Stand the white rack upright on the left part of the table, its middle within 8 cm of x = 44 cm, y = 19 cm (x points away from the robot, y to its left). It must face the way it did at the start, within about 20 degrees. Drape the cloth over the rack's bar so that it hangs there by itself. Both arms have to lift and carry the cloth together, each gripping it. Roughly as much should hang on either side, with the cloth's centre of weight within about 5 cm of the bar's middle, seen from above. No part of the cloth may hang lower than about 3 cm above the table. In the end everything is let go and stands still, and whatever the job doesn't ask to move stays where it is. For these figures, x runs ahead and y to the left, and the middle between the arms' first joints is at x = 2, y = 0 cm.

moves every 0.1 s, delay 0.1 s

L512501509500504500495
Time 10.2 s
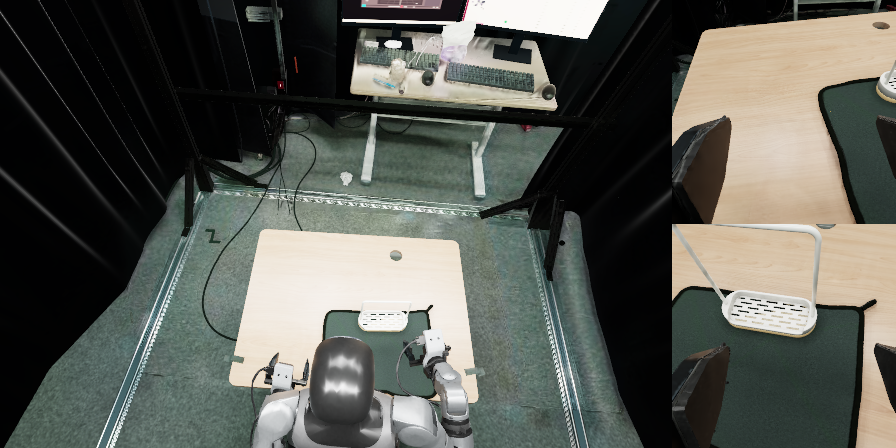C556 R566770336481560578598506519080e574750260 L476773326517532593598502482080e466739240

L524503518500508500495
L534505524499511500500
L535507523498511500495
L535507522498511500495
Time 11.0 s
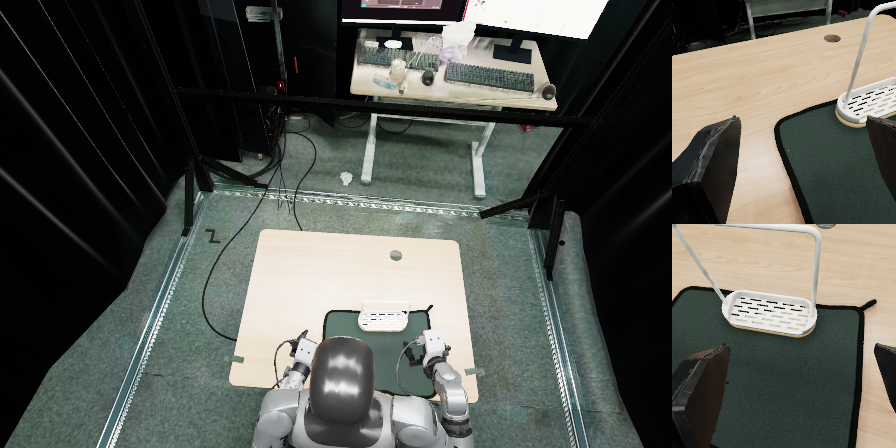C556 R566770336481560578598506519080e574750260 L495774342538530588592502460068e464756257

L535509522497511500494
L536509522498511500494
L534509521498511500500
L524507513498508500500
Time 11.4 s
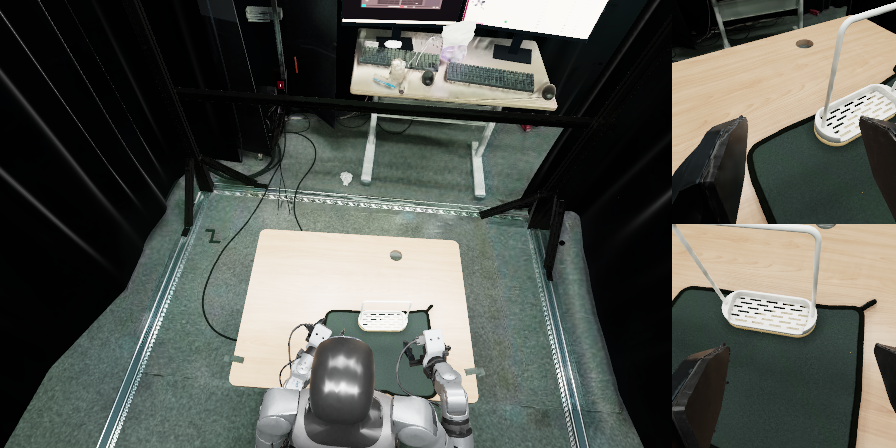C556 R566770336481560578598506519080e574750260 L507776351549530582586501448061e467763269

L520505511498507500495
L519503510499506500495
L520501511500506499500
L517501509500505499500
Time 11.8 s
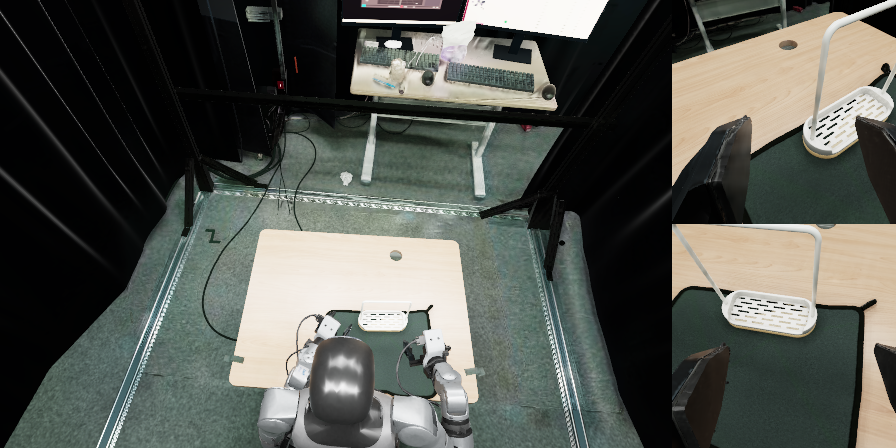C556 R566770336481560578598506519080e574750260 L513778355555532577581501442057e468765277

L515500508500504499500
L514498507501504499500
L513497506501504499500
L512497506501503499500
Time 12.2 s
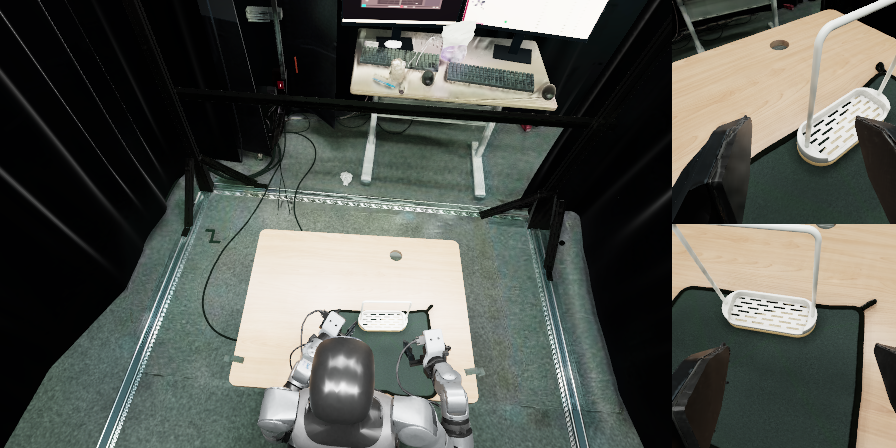C556 R566770336481560578598506519080e574750260 L516779358557533575579501439056e470766281

L512496506501503498500
L512496506501503498500
L509495504501503498500
L507495503
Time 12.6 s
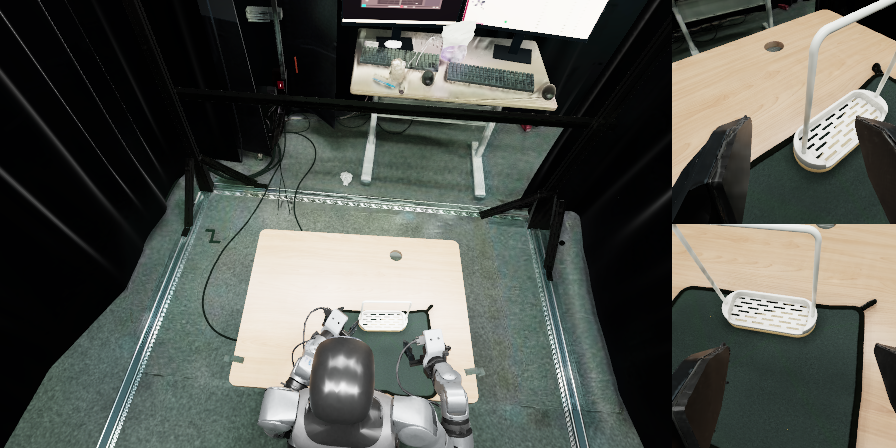C556 R566770336481560578598506519080e574750260 L519780359559533573578501437056e471766284

L506494502
L505494502
L505494502
L505494502
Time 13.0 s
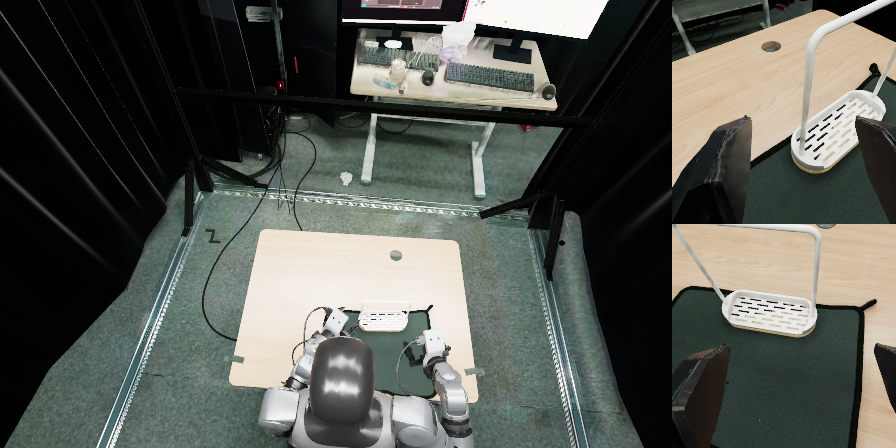C556 R566770336481560578598506519080e574750260 L519780360560533573577500436056e471766284

L504495501
L503497500
L502498500
hold
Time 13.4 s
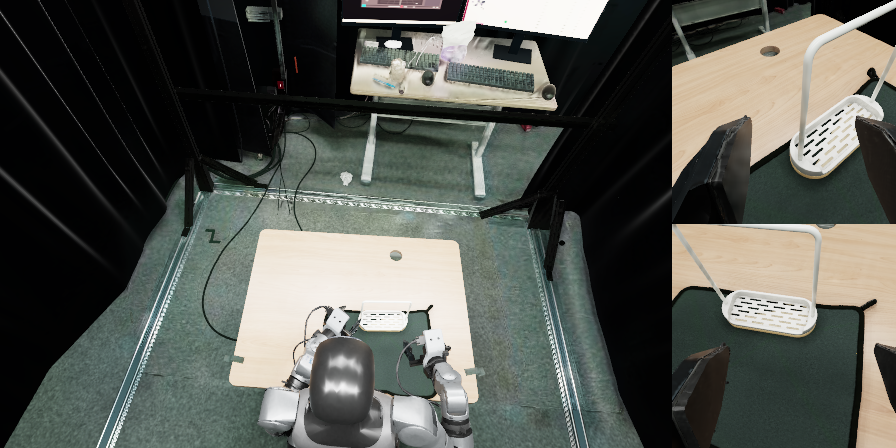C556 R566770336481560578598506519080e574750260 L520779360561532573577500436056e471766285

hold
hold
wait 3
L507504507500500500489
L512507513500500500489
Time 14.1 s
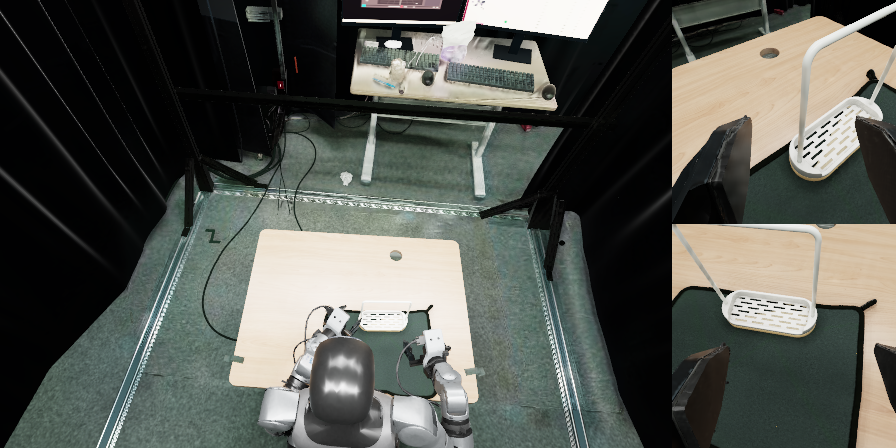C556 R566770336481560578598506519080e574750260 L521778360561531573577500436054e472766285

L514510515500500501493
L507509509
L506508507500499501488
L506506507500499501489
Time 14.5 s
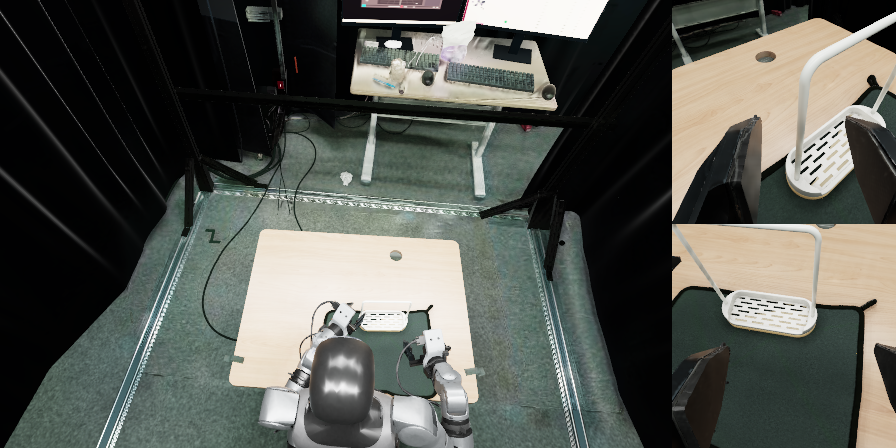C556 R566770336481560578598506519080e574750260 L525780364562531572576499435043e475766290

L507505508500500501494
L505505507
L504505507
L504505507
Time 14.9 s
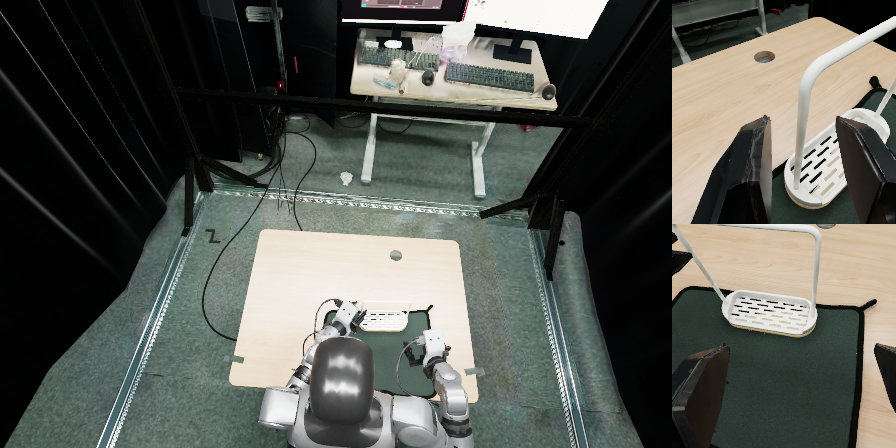C556 R566770336481560578598506519080e574750260 L527782366562532572576499435035e476765292

L505504507
L504503506
L501502504501499501465
L499502502501499501465
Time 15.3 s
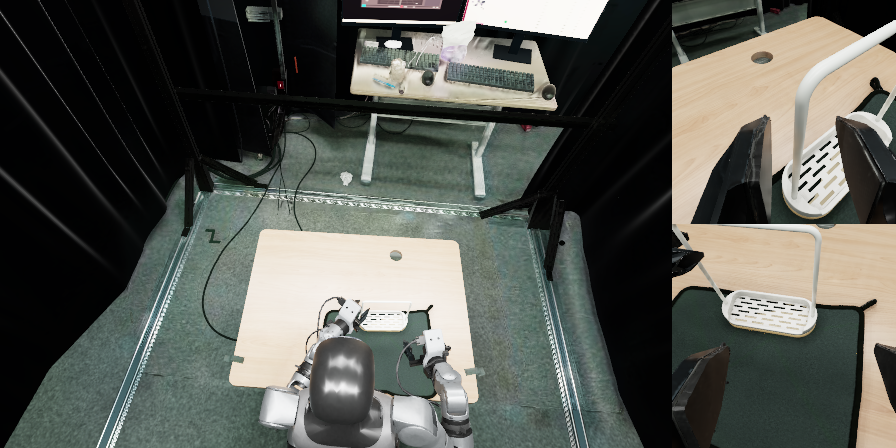C556 R566770336481560578598506519080e574750260 L529783368562532572576499435028e478765294

L499500502501499501479
L499500501501500501495
L499500501501500501495
L499500501501500500495
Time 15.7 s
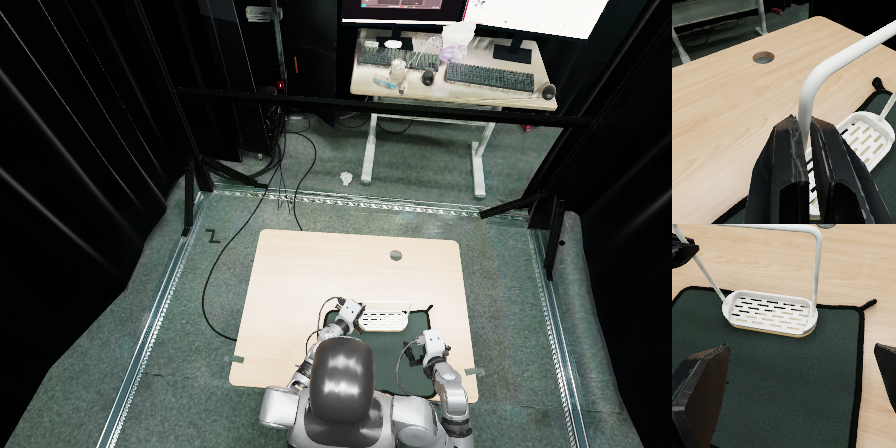C556 R566770336481560578598506519080e574750260 L529783368561532572576499435006e478765294

hold
hold
hold
hold
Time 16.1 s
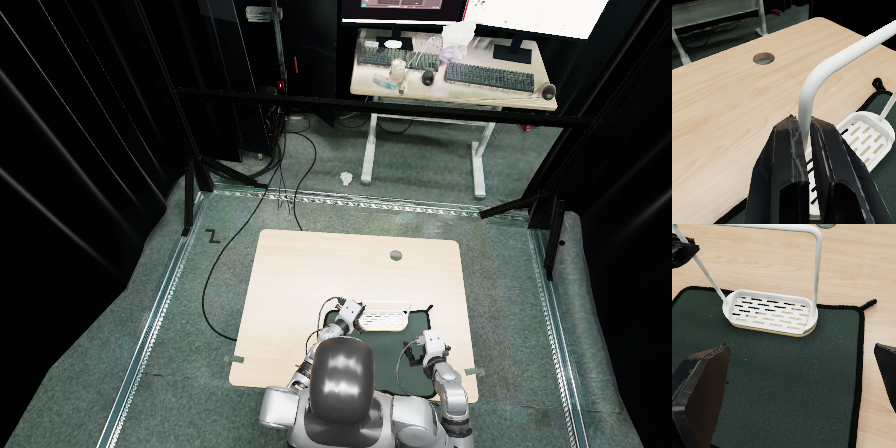C556 R566770336481560578598506519080e574750260 L529783368562531572576500435006e478765294

L497487501
L495474501
L481474502500498500495
L470480504
L463488505501497499495
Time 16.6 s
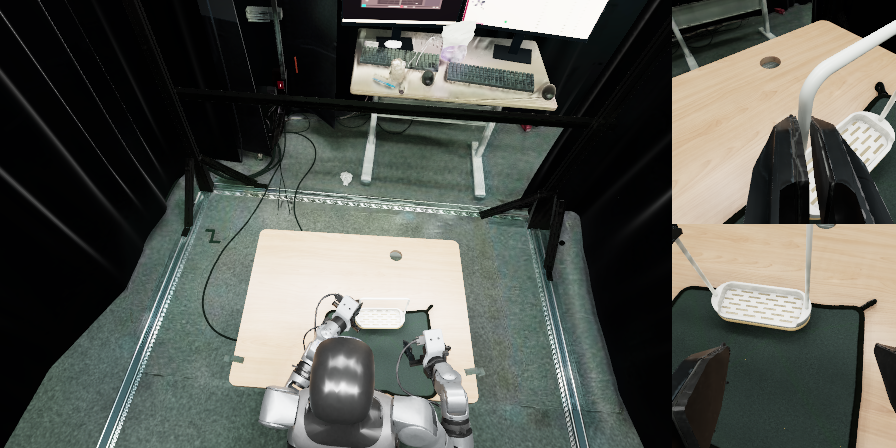C556 R566770336481560578598506519080e574750260 L527778369561532573577501436006e477765294

L463492504500498498495
L463493504500498497495
L460494506501498497495
L459495506501497497495
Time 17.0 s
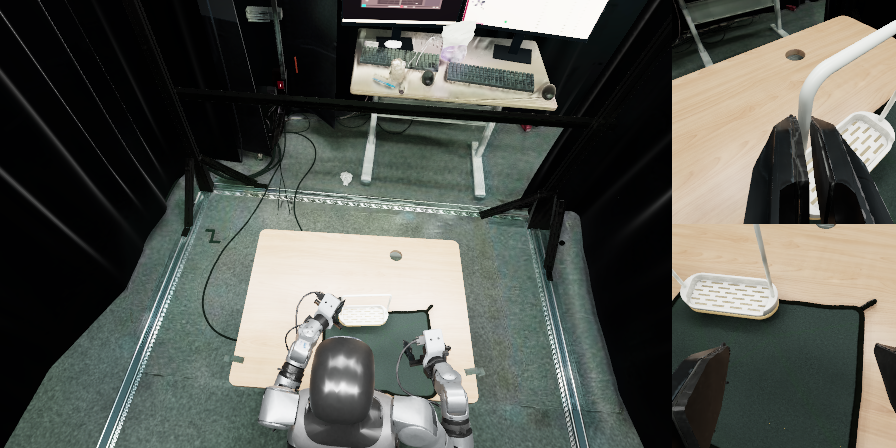C556 R566770336481560578598506519080e574750260 L511777370557534575579501439006e469765293

L459493506502497497495
L458493507501497498495
L457494507501497498495
L456496507501497498495
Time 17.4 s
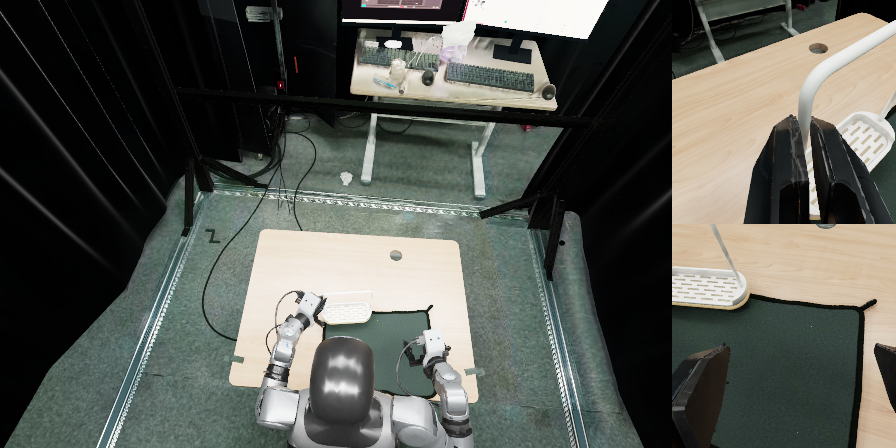C556 R566770336481560578598506519080e574750260 L497776372555533577581501441006e462764291

L456497506501497498495
L455496507501496498495
L455495507501496498495
L454495506501496498495
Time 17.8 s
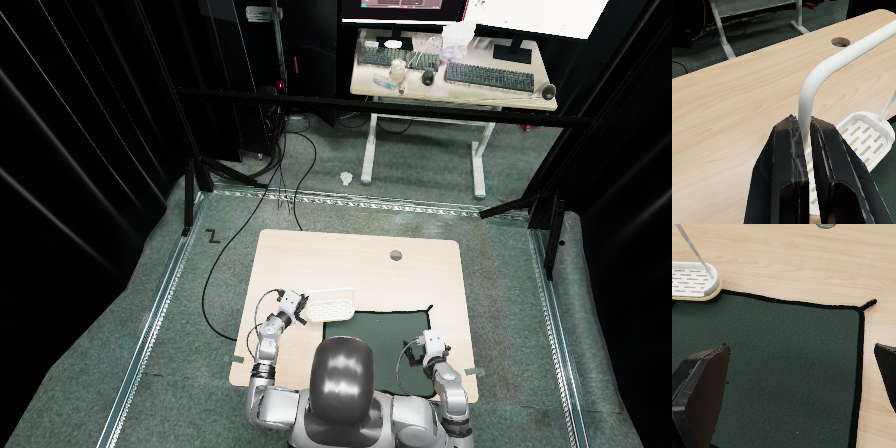C556 R566770336481560578598506519080e574750260 L483777374553533578583501444006e457762291

L453495506502496498495
L453495506502496498495
L454495507502496498495
L467494506502497499495
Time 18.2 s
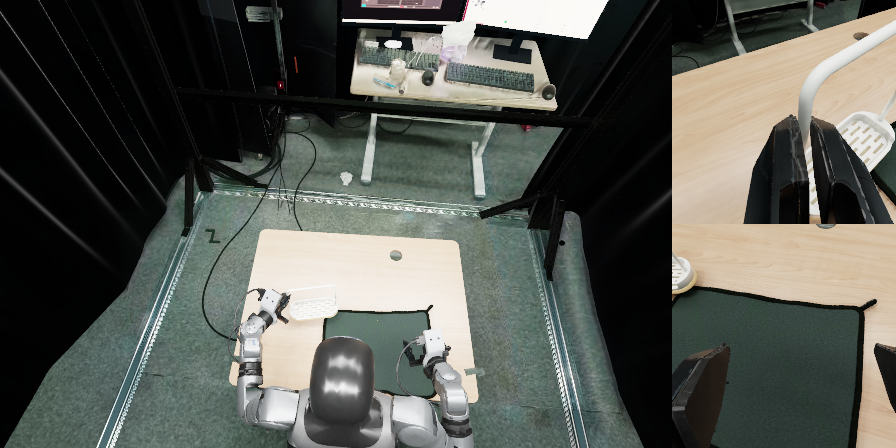C556 R566770336481560578598506519080e574750260 L468777375550533580585500447006e452759291

L471497505502497499495
L474501504502498498495
L472502505502497499495
L476501504502497499495
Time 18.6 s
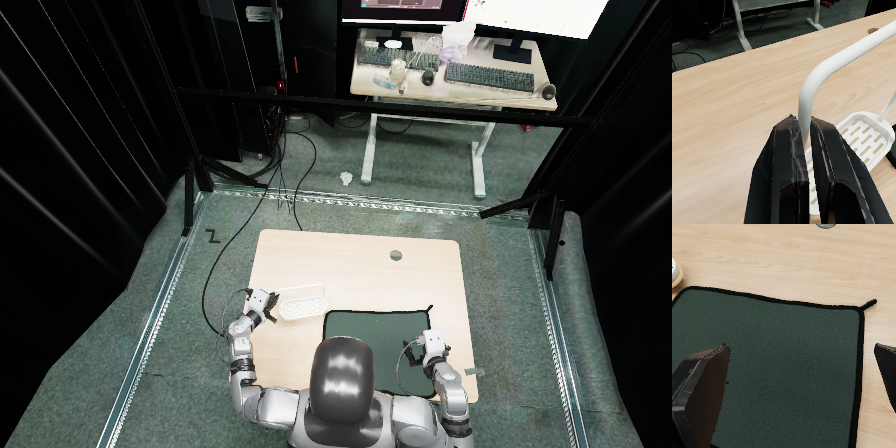C556 R566770336481560578598506519080e574750260 L460779376549533580585499448006e450757293

L483501503502498499495
L488502503502498500495
L491503503503498500495
L493503502
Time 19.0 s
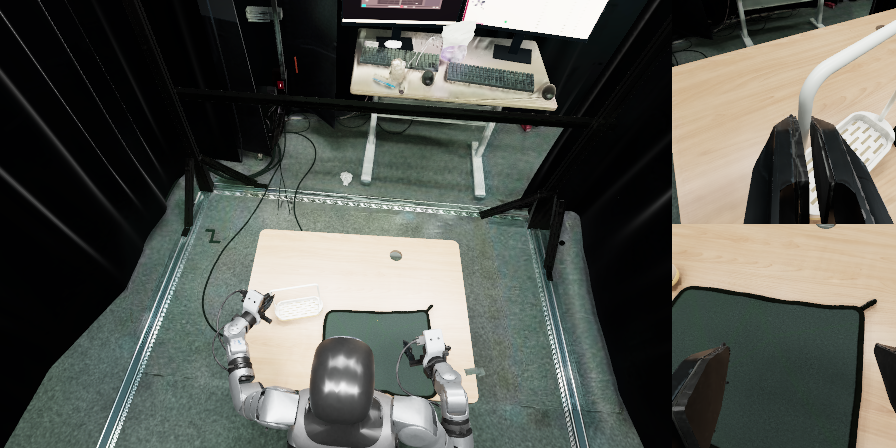C556 R566770336481560578598506519080e574750260 L456782377548533581586499449006e450757295

L495503502
L495503502
L495502502
L496500502
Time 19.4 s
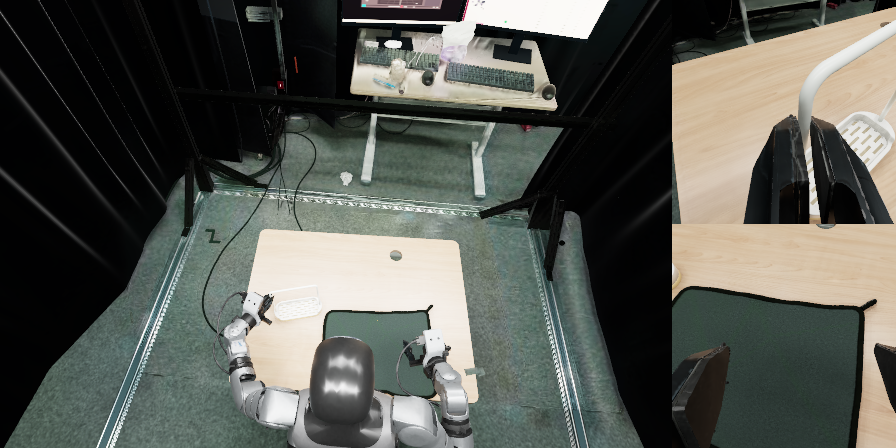C556 R566770336481560578598506519080e574750260 L456784377548532582586499450006e451757296

L496500501
L496500500
L496499500
L496499500
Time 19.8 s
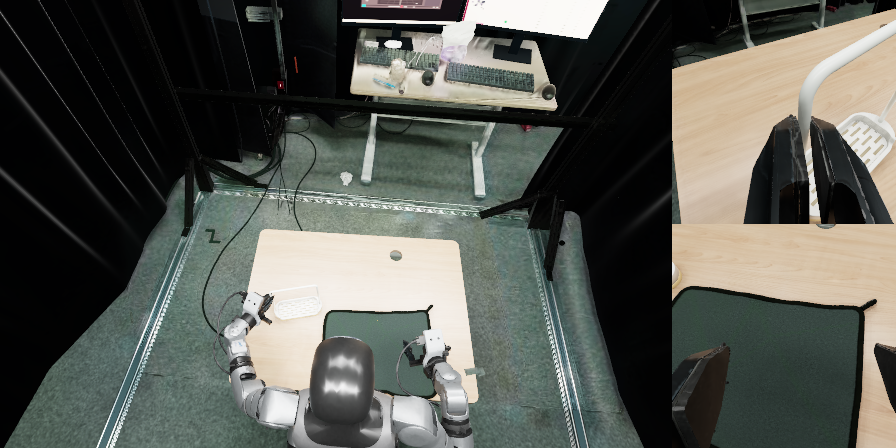C556 R566770336481560578598506519080e574750260 L456784377548530582586500449006e451757297

L496499500
L496499500
L496499500
L497500500
L497500500
L498499500
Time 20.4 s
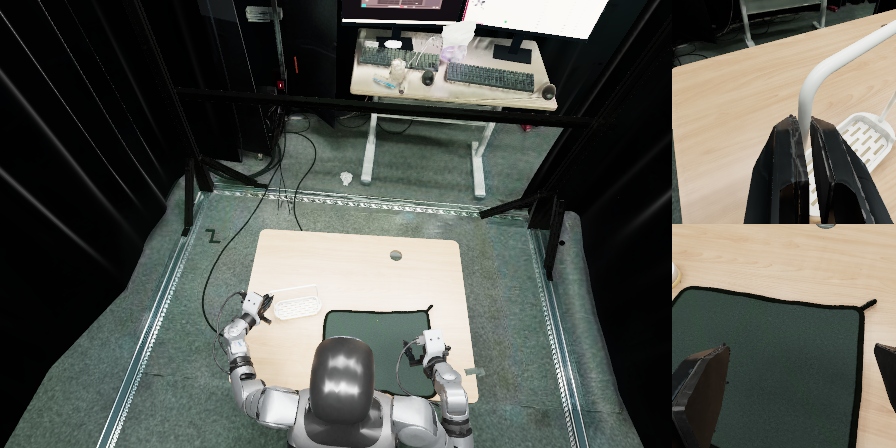C556 R566770336481560578598506519080e574750260 L455784377548530582586500450006e451757297

hold
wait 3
L500500500500500500539
L500500500500500500539
L500500500500500500529
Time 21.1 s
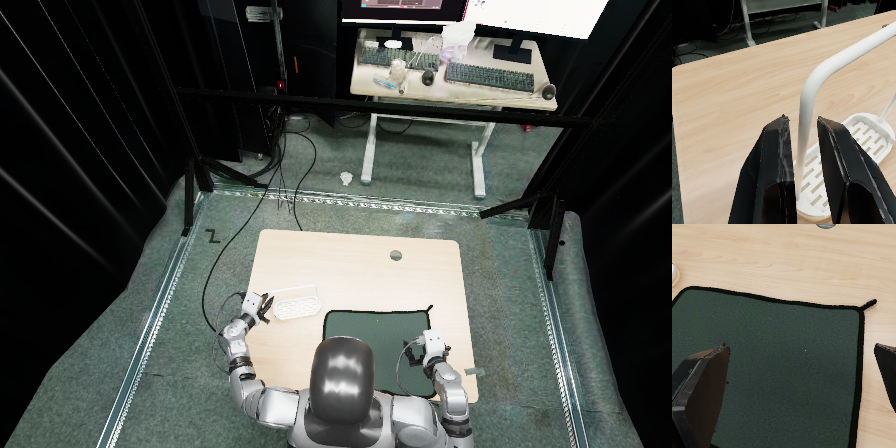C556 R566770336481560578598506519080e574750260 L455784377548531582587499450025e451757297

L500499500500500500509
hold
hold
hold
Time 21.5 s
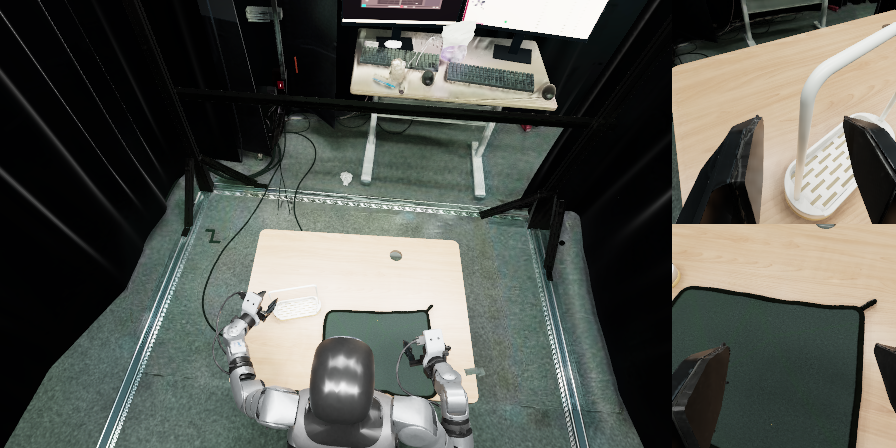C556 R566770336481560578598506519080e574750259 L455784377548531582587499450043e450757296

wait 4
R505509501499502500494 L493501487498499501500
R509517502498503499494 L485501474497498501500
R513524503497505499500 L481498466497497501500
R509518503497503499500 L487495478
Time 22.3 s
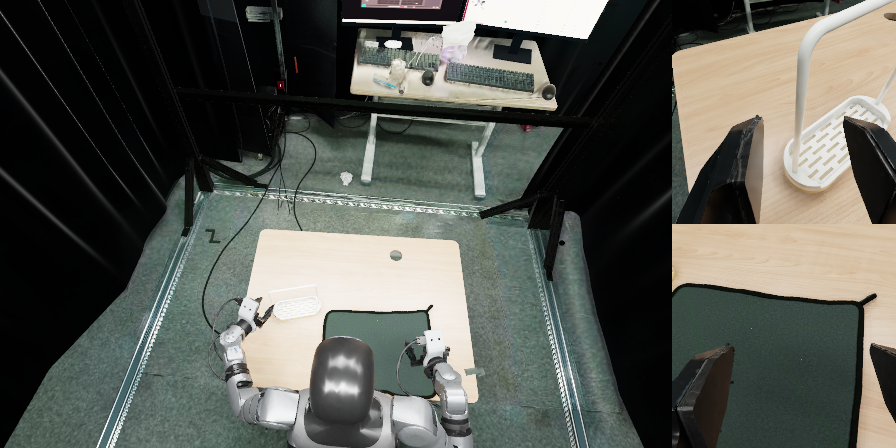C556 R566773336482561577598507518075e573750259 L452786372546534582587499451043e449757292

R512522503497504499491 L502500480496495501500
R514527505496505498491 L514509478492492503500
R517531505496506497495 L521513474491491503500
R515528505497505498494 L529513482491492503500
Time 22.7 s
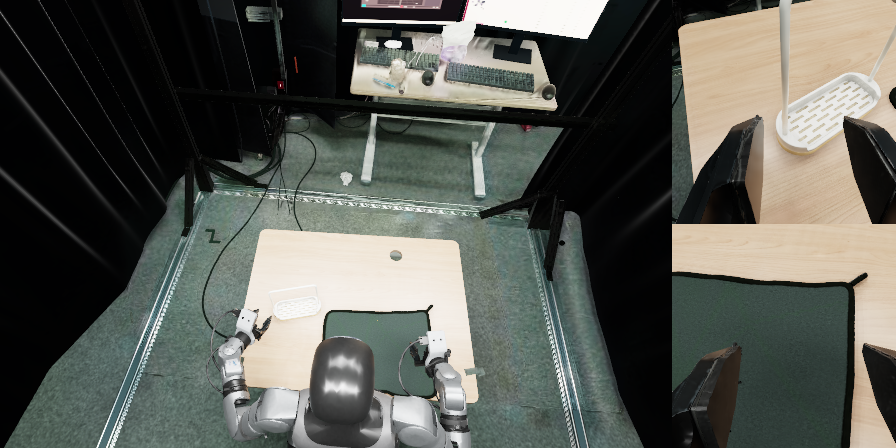C556 R571782337487565575599506511066e573750260 L452787362539541583591497458043e449758281

R513524504497505498494 L533515488491493504500
R512522504498504498500 L537518490490493504500
R508515503498503499500 L527516491492495503500
R509515503498503498494 L528517491492495503500
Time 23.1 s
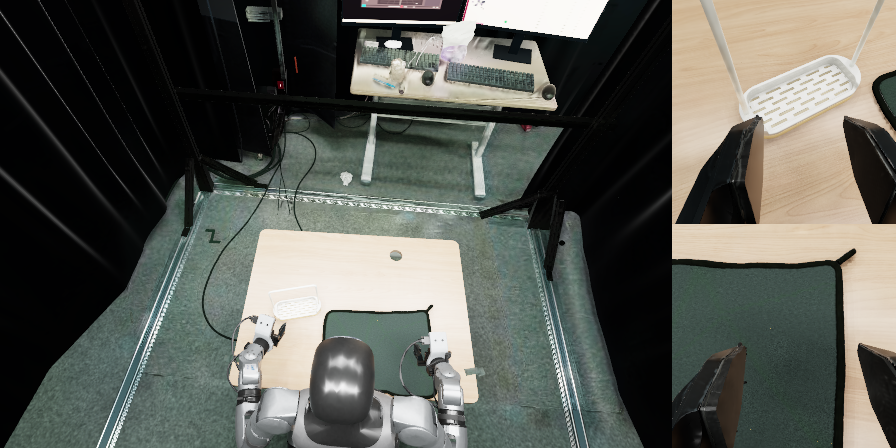C556 R576791338493568573600505505061e572752262 L463792358531550581594496467043e455760275

R509516504498503499494 L530518490491494504500
R511520505498504498500 L538521488490493504500
R509515504499503499500 L529515491493495504500
R508515504499503499494 L530515491493495503500
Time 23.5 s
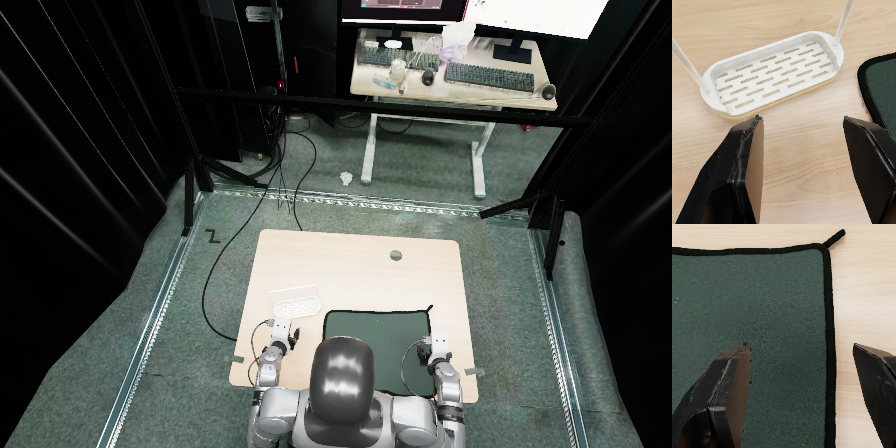C556 R579797339497570571600504501056e571753264 L472797355522558578597496475043e461763274

R510516504498503498494 L532517490492494504500
R510519504498504498500 L538519489490494503500
R508514503498503498500 L530514491492496503500
R507512503499502499494 L526512492494497503500
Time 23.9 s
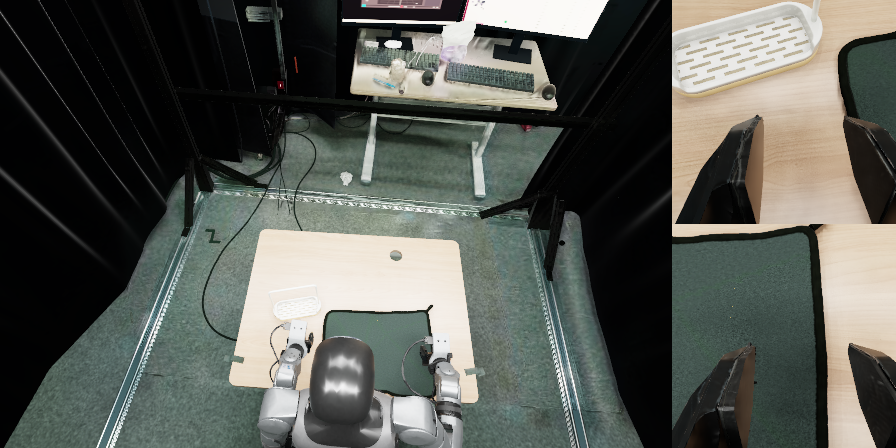C556 R582803340501572569600503496050e571754267 L482802353514566574599497484043e469765275

R504506503500501499494e501500505 L518509493496499502500e511501501
R504507504500501499500 L520509494496499502500
R502503504e501501504 L515505496e505500502
R502500503e501500504 L513504496e501500501
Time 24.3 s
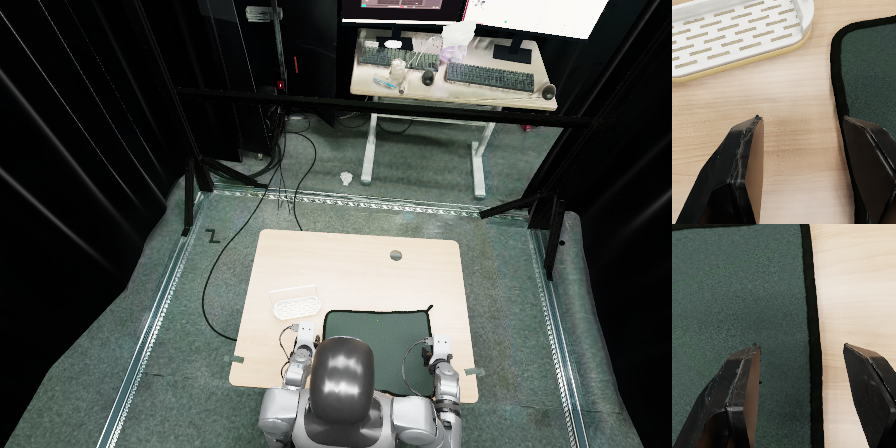C556 R583807340503574568600502494045e570755268 L486805352509569571599500488043e473765276

R502501503500500499500 L515504495498501499500
R502500504e500501503 L515503496e503500501
R503503504 L518504496498500499500
R502501503e500501503 L515503497e503500502
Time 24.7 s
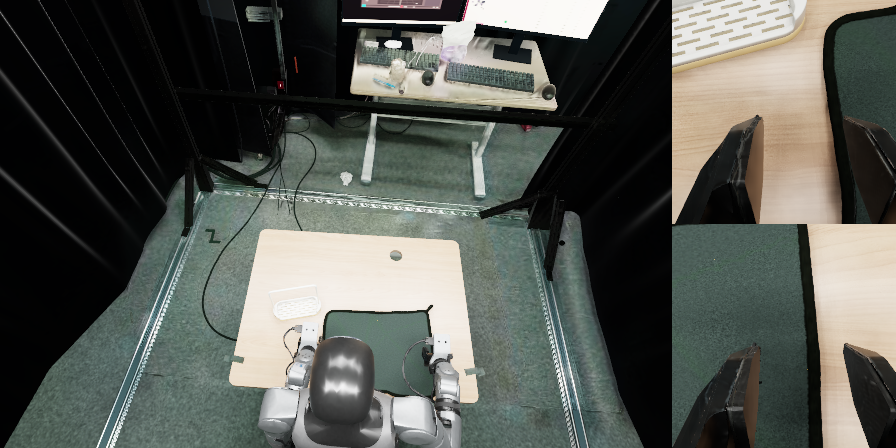C556 R584808340503574567600502494045e570755269 L488806351507571570599500489043e474765276

R501500503e500501502 L512502497e500500502
R501500504501501500500 L514502497499501499500
R501500503e500501503 L513501498e501500502
R501500504 L515502497499500499500
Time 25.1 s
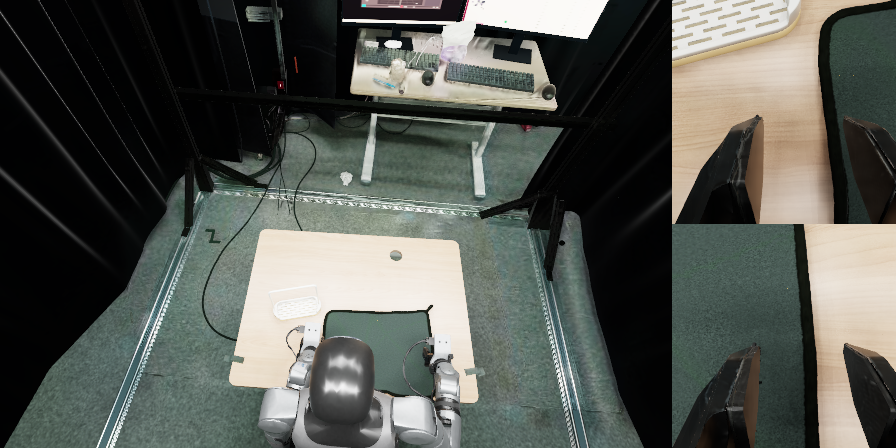C556 R585809340504574567600502493045e570755270 L489807350506572569600501491043e473766277

R501499504e500500503 L514501497e501500502
R501500504 L514502497498501499500
R501501504500500499500 L516502497
R501500505e500501504 L513502497e505500501
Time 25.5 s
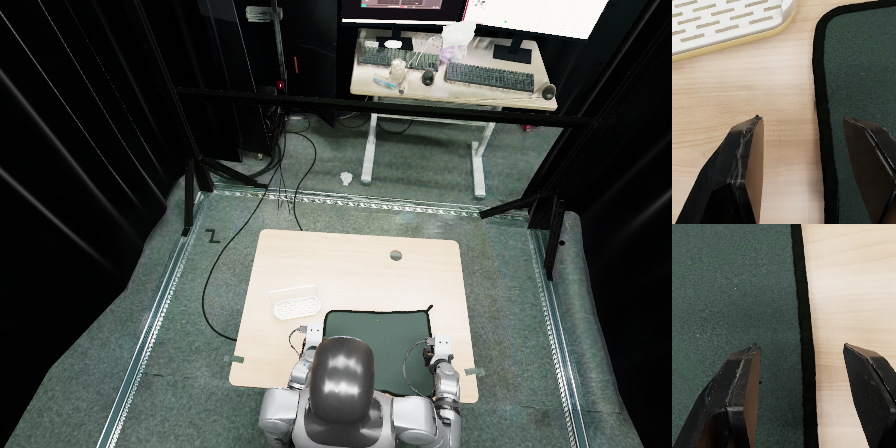C556 R585810340504574567600502492045e570755270 L491808350505573568600502492043e473766278

R501501504 L515503495498501499500
R500500503e500501503 L513502497e503500501
R501501503 L515502496498500499500
R500500504 L514502497
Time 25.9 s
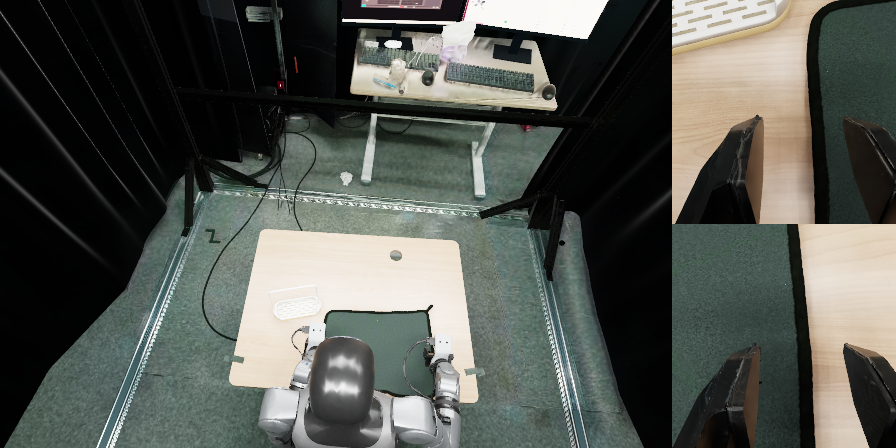C556 R586810340505575566600501492045e570756271 L492809350504574567600502493043e475766278

R499499504 L512501497
R499498504 L511500498
R499498504 L510499498
R499498504 L510499498
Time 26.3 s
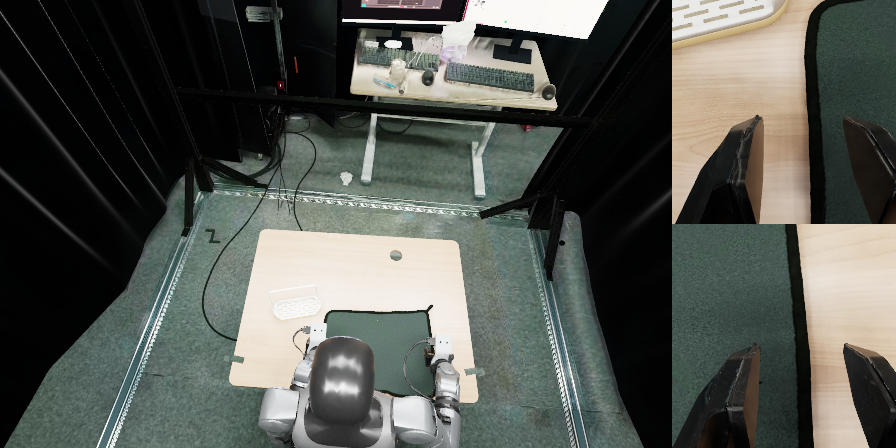C556 R586811340505575566600501491045e570756271 L493809350503575567600502494043e475766279

R499498504 L510499498
R499498503 L508500498
R499499502 L505500499
R499499502 L502500499
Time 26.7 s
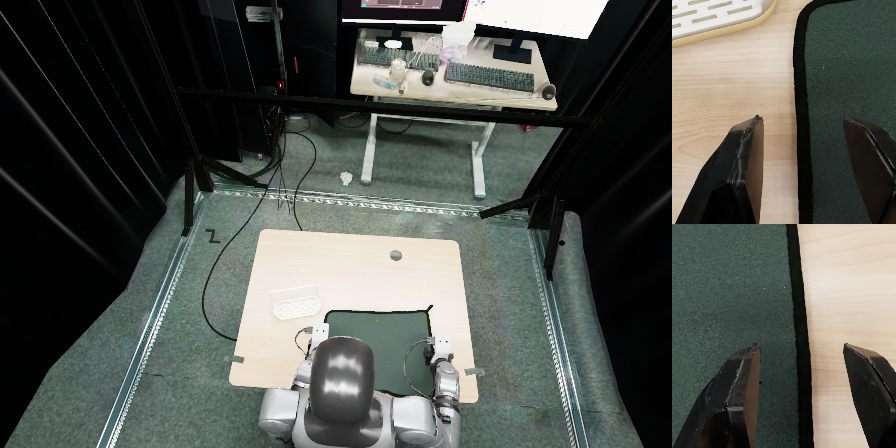C556 R586811341505575566600501492045e570756271 L495809349505575566600501492043e475766279

hold
hold
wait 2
R501509500500501500495 L501509500
R502517500500501500495 L502517501
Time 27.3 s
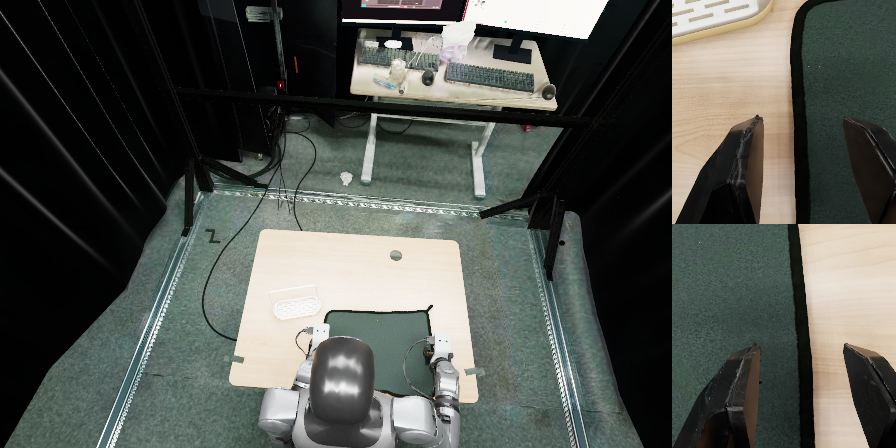C556 R586811341505574567600501492044e570756272 L496809349505575566600501492043e476766279

R502515499e497502506 L502515500e498500503
R503513497 L501511501
R501512498 L502510501501501500495
R502513499 L501513501500500500495
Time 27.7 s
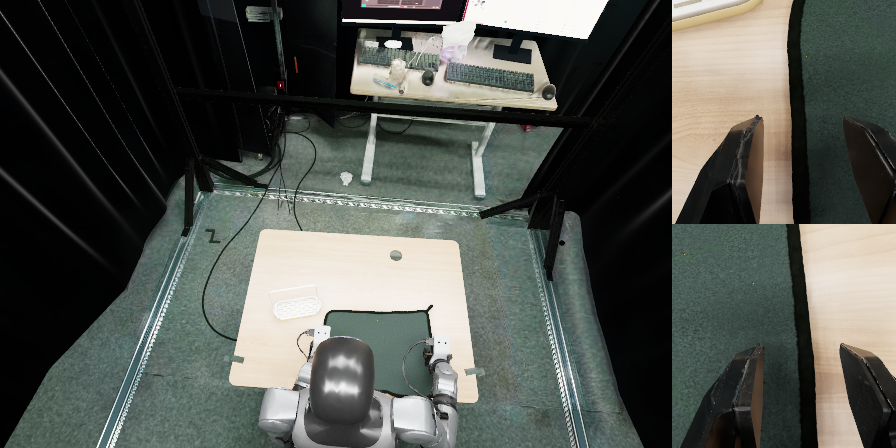C556 R586815341505574567600501491041e569757274 L496814349505575567600501492043e475766279

R501513498 L500513501
R501511498 L499510501
R500511498 L499509501
R500510498 L499508502
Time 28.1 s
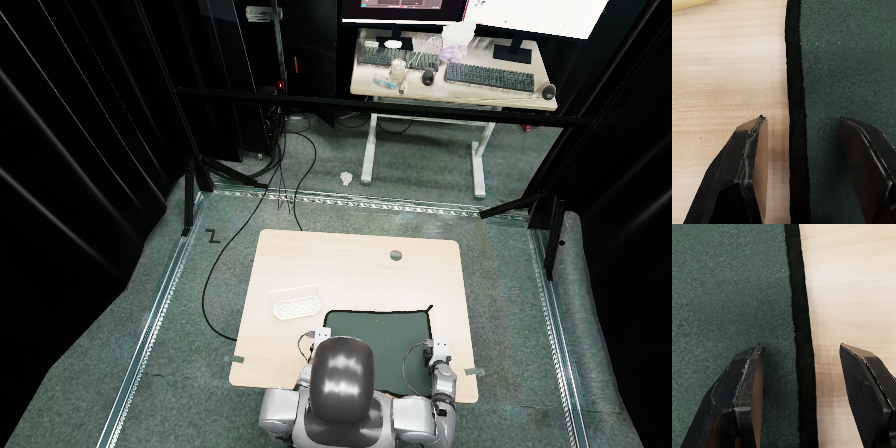C556 R587819341506574567600501491041e568757276 L496818349505575566600501492039e476766280

R500510498 L500509502
R500510497 L499508500
R499509495 L498507498
R498508493497500501500 L498507496
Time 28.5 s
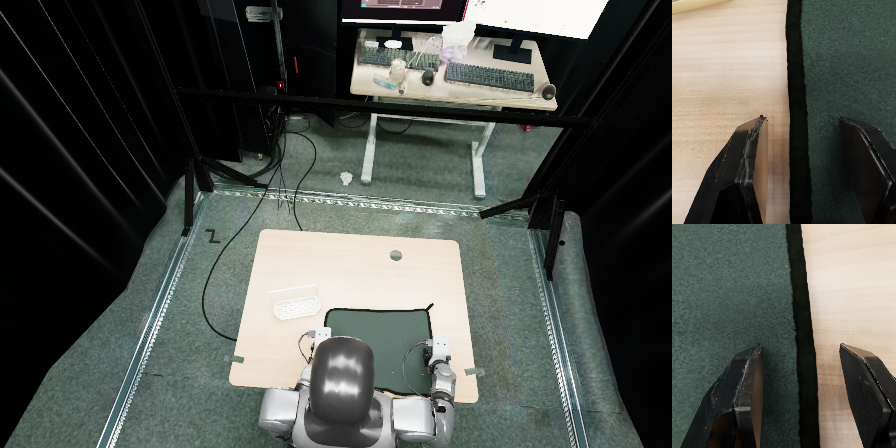C556 R587820343506572569600500492041e568757278 L497819350505573568600500492039e476766281

R498508493496500501500 L498506496
R498508493496500501500 L498506495
R498508492496501501500 L498506495
R499507493497501501500 L498506495
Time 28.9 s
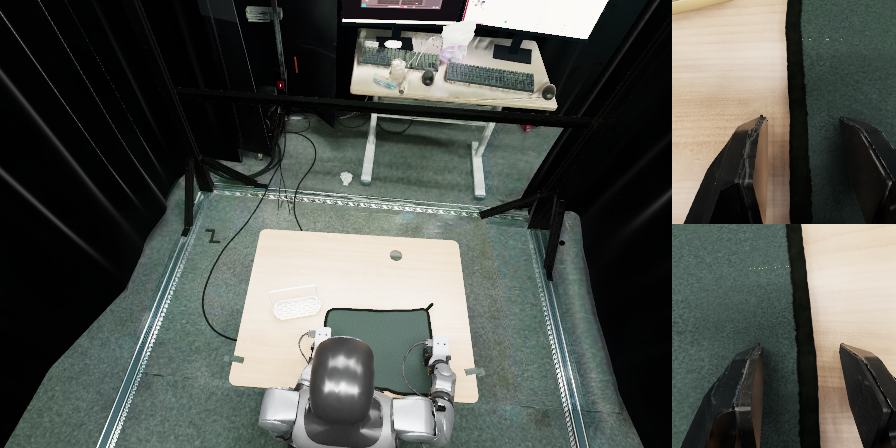C556 R587820343506572569600500492041e568757278 L497819351505573569600500492039e476766281

R499506493497501501500 L498505495
R498506493497500501500 L498504496
R498505494497500501500 L498504496
R499505494 L498504496
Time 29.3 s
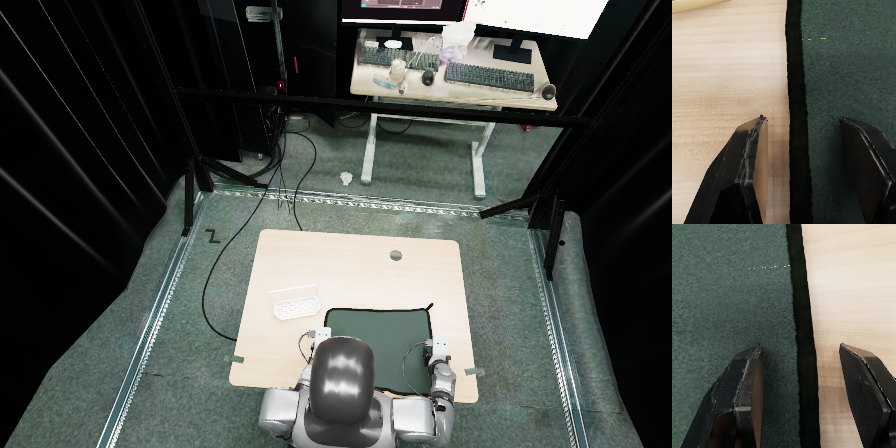C556 R587820343506572569600500492040e568757279 L497820351505573568600500492039e476766281

R500505494 L498504496
R500505494 L498504496
R500505494 L498504496
R500504494 L498504496
R500504494 L498504496
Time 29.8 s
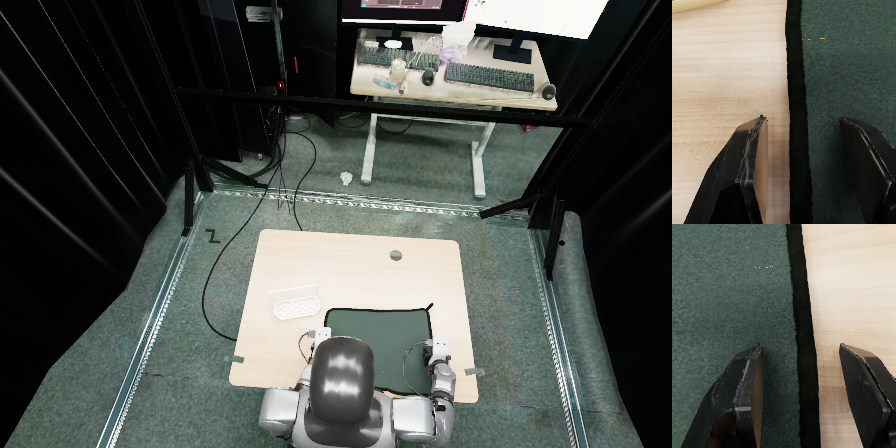C556 R587820343506572569600500492040e568757279 L497820351505573568600500492039e476766281

R500504494 L498504496
R500505494 L498504496
R500505494 L498504496
R500505494 L498504496
R500504494 L498504496
R500504494 L498504496
R500504494498501500460 L498504496498500501461
R500504494498501500460 L498504496498500501461
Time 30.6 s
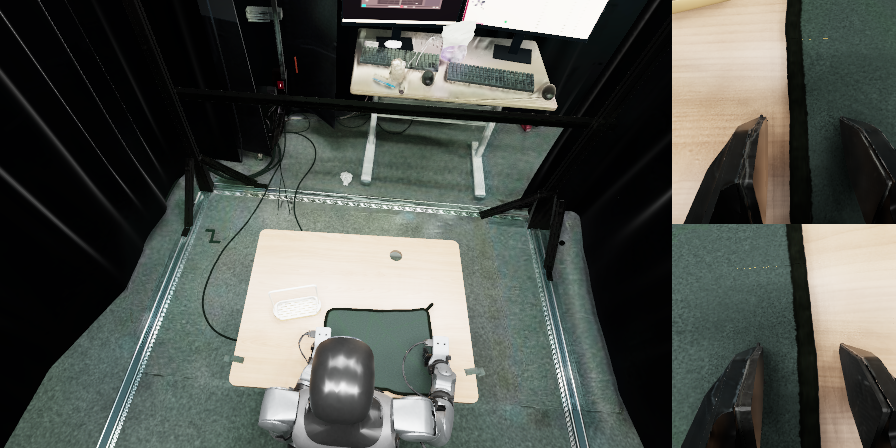C556 R587820343506572569600500492040e568757279 L497820351505573568600500492039e476766281

R503504494497502499474 L495505496498499502475
R497507492497500502491 L500506493497501500491
R497506493497500502491 L500505494497501500491
R498505495498500501491 L500505494498501500491
